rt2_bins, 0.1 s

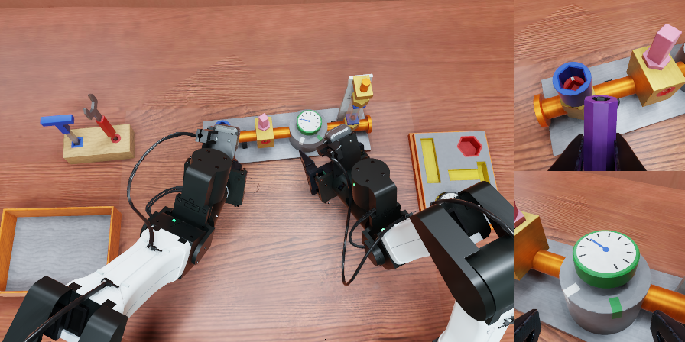R 387 -72 57, 83 40 -40, 44 -90 1, 68. L 361 104 98, 77 -19 -61, -25 -97 -2, 17. Camera 37 41 896, 35 1 -94, -3 -100 -2

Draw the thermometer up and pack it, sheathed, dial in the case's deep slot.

0 128 128 127 128 128 127 84 128 128 128 128 128 128 255
